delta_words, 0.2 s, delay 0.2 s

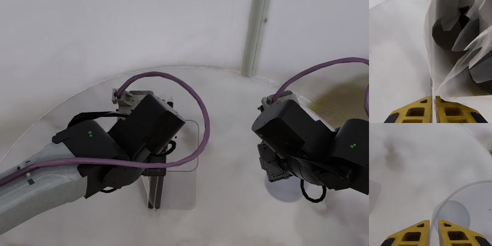R 157 736 427, -16 79 60, 95 -4 30, 7. L -75 725 422, 5 79 61, 100 -4 -4, 2. Camera 897, 0 84 55, 100 0 0

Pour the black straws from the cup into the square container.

R right 2 down 3 near 1 tipright 1 close 7 L left 2 down 8 near 2 tipleft 1 close 2
